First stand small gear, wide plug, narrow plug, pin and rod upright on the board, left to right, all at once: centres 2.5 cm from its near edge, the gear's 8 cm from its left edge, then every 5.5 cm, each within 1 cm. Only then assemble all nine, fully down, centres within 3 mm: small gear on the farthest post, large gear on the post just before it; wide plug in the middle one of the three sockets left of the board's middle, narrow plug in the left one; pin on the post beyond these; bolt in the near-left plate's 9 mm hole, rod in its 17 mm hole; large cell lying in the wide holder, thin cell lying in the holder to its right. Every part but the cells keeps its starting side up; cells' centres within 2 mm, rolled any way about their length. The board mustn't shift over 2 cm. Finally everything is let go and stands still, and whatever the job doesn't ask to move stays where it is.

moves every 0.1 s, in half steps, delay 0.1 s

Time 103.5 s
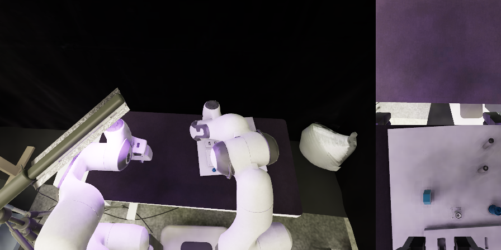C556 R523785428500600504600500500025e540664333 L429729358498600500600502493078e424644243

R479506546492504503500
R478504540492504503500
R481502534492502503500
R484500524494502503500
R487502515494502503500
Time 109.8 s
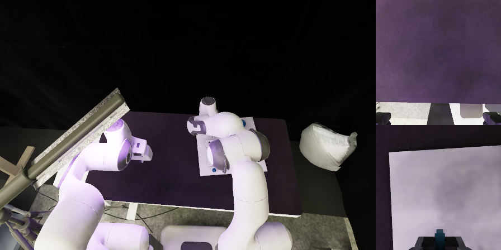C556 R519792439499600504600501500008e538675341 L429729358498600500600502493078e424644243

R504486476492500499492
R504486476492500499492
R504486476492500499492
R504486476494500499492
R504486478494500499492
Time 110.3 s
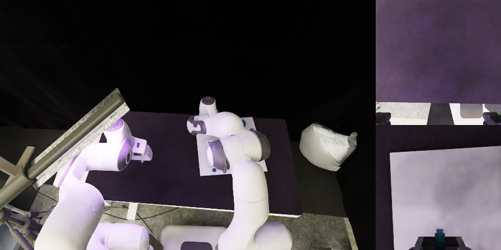C556 R519791438500600503600500500008e538675340 L429729358498600500600502493078e424644243

R502486480
R502486480
R502486480
R502486480
R502486480
R502486480
R502486484
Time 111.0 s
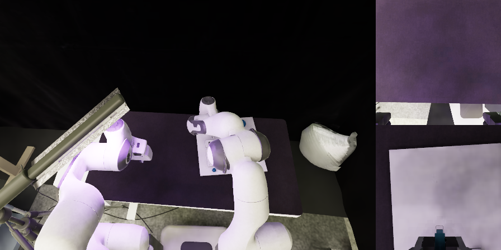C556 R519791438500600502600500500008e538674340 L429729358498600500600502493078e424644243

R501490488
R501494492
R500500496
hold
hold
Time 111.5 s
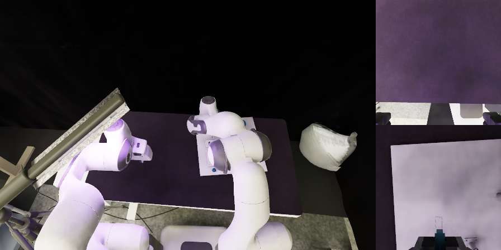C556 R520789436500600501600500500008e539672338 L429729358498600500600502493078e424644243

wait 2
R505490491
R511476485
R524470459500498500492
R540468438
R540474440
R545482431
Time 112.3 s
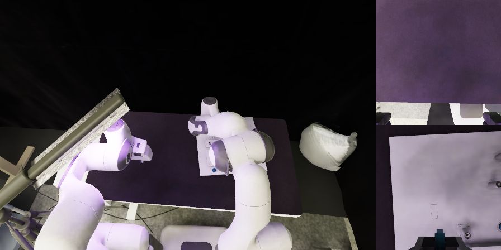C556 R522786431500600499600500500008e540668336 L429729358498600500600502493078e424644243

R547490425504498502492
R550496419506498501492
R553496412506498501492
R555496412506498501492
R555492412508498501492
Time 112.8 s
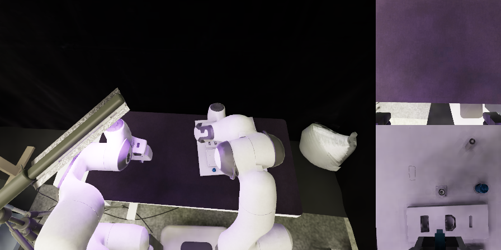C556 R532786415500600497600500502008e543659328 L429729358498600500600502493078e424644243

R540492438508498501492
R540492438508498501492
R542492436508498501492
R547494427508498501492
R539494446508500501492
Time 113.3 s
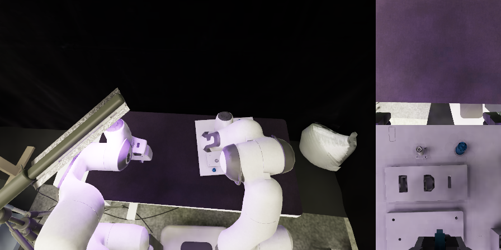C556 R539786402500600497600500503008e546653321 L429729358498600500600502493078e424644243

R541492444508500501492
R542492439508498501492
R549492431508498499492
R539492448508498499492
R541498446508498499492
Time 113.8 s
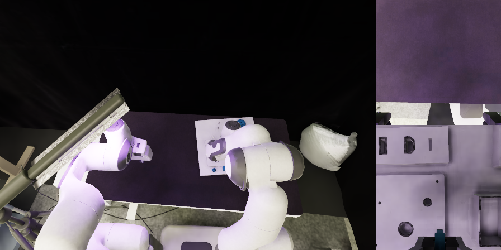C556 R546786390500600497600501504008e549649315 L429729358498600500600502493078e424644243

R543504443508498499492
R544510441508498499492
R540508454508500499492
R529516469508500501492
R520522484508498501492
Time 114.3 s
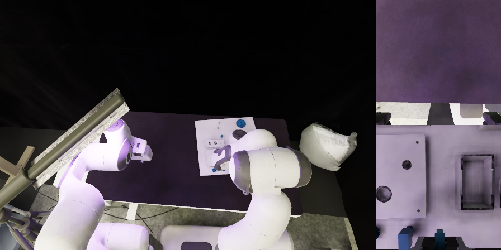C556 R553788378500600497600500504008e551646311 L429729358498600500600502493078e424644243

R516528494508498499492
R512532499508498499492
R511534505506498499492
R511528509506498499492
R510528515506500499492
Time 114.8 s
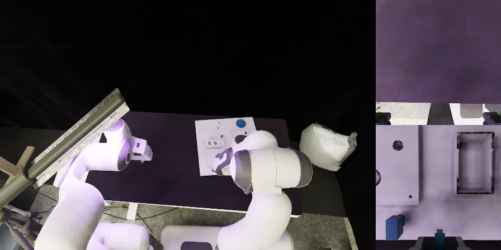C556 R554791374499600498600501505008e552647311 L429729358498600500600502493078e424644243

R508528517506500499492
R508530519506500499492
R506534520506500499492
R506532521506500499492
R506528521506500499492
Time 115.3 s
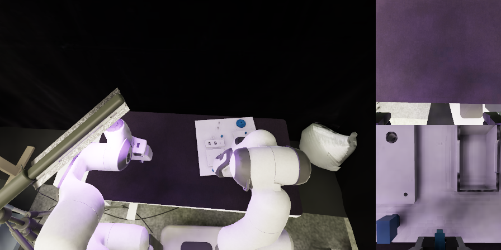C556 R555794373499600498600501505008e552648314 L429729358498600500600502493078e424644243

R506522523506500499492
R507516525506500499492
R507514525506500499492
R507512525506500499492
R507512525506500499492
R507512525506500499492
R507512525506500499492
R507512525506500499492
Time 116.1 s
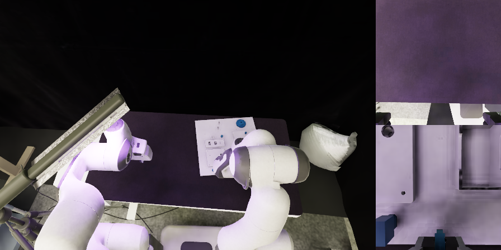C556 R555795373499600498600501505008e552649315 L429729358498600500600502493078e424644243

R506514523
R506512518
R503510512
R501506508
R501502506
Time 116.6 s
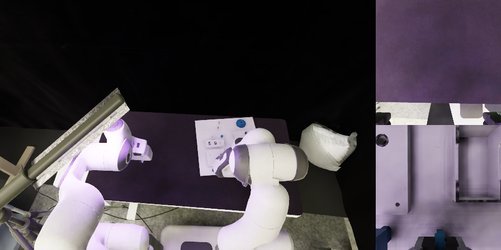C556 R555797375500600500600501505008e552650317 L429729358498600500600502493078e424644243

hold
hold
hold
hold
hold
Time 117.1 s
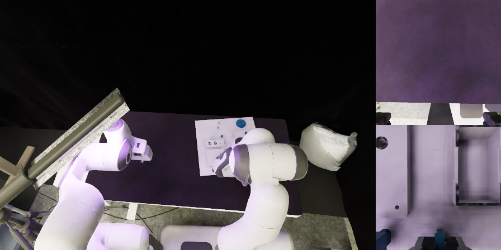C556 R555797376500600500600500505008e552651318 L429729358498600500600502493078e424644243

R500500500502500500514
R500500498500500500514
R500500498500500500514
hold
hold
hold
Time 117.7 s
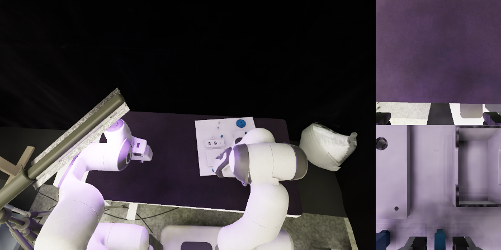C556 R555797376500600501600500505022e552650317 L429729358498600500600502493078e424644243

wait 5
R500482498
R500466498
R497440512
R494416525
R489420549
R483434568
R476454583
R471474589
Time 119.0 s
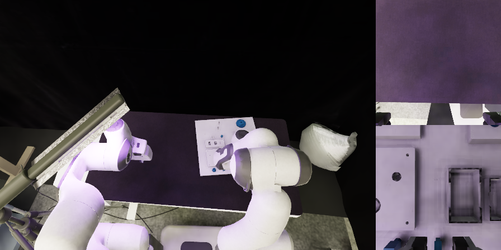C556 R555787384500600503600500506022e552648313 L429729358498600500600502493078e424644243

R467488596
R468500600494502501500
R473508573494504499500
R475510575494504499500
R474508579494504499500
